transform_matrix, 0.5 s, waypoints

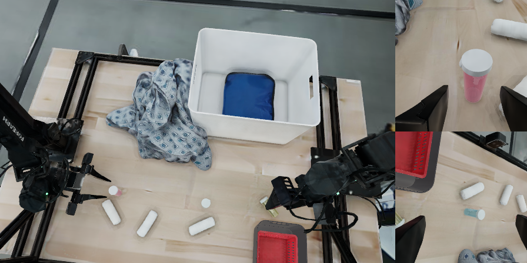R -145 -225 217, -39 51 -77, -14 79 60, 77. L -132 258 51, -4 -86 -51, -100 7 -4, 44. Camera -230 -25 873, 36 3 -93, 11 -99 2
right matrix: -0.910 -0.141 -0.390 -0.145 -0.342 0.788 0.512 -0.225 0.235 0.599 -0.765 0.217; gripper: 0.077
left matrix: -0.070 -0.997 -0.037 -0.132 -0.508 0.068 -0.859 0.258 0.859 -0.041 -0.511 0.051; gripper: 0.044

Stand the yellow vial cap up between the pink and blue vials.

right matrix: -0.910 -0.142 -0.389 -0.145 -0.342 0.788 0.512 -0.225 0.234 0.599 -0.766 0.217; gripper: 0.078
left matrix: -0.062 -0.997 -0.041 -0.132 -0.509 0.066 -0.858 0.276 0.858 -0.032 -0.512 0.072
